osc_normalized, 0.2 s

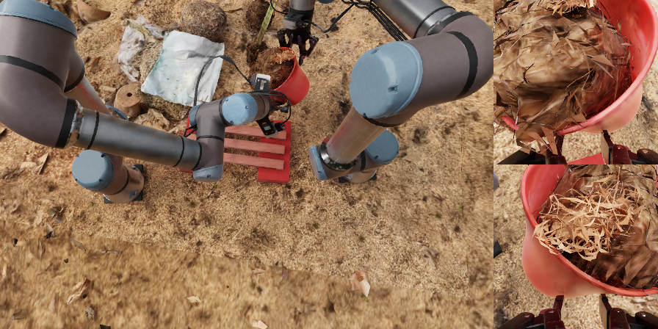R 348 -225 163, -41 4 -91, 55 81 -21, 42. L 200 -144 137, 44 -43 -79, -43 -87 24, 43. Camera -243 -12 978, 27 -2 -96, -9 -100 -1

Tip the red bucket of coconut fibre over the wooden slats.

[-0.178, 0.238, -0.007, -0.160, 0.084, 0.120, 0.05, -0.206, 0.147, 0.010, -0.151, 0.080, 0.119, 0.04]
